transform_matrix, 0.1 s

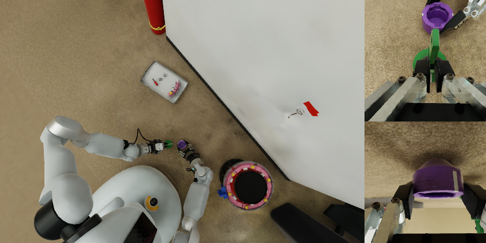R 328 110 24, 4 74 -67, -100 5 0, 58. L 256 166 63, 55 -36 -75, -55 -83 0, 10. Camera 382 164 1267, 4 5 -100, 76 -65 0
right matrix: -0.036 -0.999 0.040 0.328 -0.666 0.054 0.744 0.110 -0.745 0.000 -0.667 0.024; gripper: 0.058
left matrix: 0.630 -0.550 0.548 0.256 -0.413 -0.835 -0.364 0.166 0.658 0.003 -0.753 0.063; gripper: 0.010

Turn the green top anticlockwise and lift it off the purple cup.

right matrix: -0.036 -0.999 0.040 0.328 -0.665 0.053 0.745 0.110 -0.746 0.000 -0.666 0.024; gripper: 0.045
left matrix: 0.632 -0.556 0.541 0.251 -0.420 -0.831 -0.364 0.167 0.652 0.003 -0.758 0.051; gripper: 0.000
